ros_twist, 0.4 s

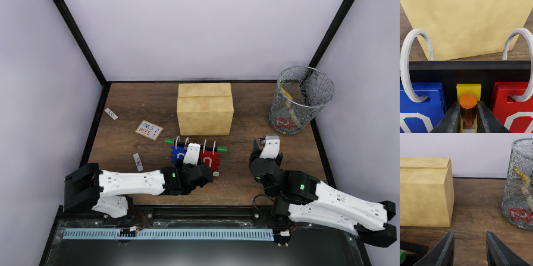R 201 -202 272, 96 2 -28, 2 -100 1, 28. L 210 36 150, 85 -16 -51, -17 -98 2, 13. Camera -172 3 959, 52 1 -86, 0 -100 -1

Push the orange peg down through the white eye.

right_twist: {linear: {x: 0.000, y: 0.000, z: 0.000}, angular: {x: 0.00, y: 0.00, z: 0.00}}
right_gripper: {position: 0.028}
left_twist: {linear: {x: 0.001, y: 0.001, z: 0.000}, angular: {x: 0.01, y: 0.00, z: 0.00}}
left_gripper: {position: 0.000}
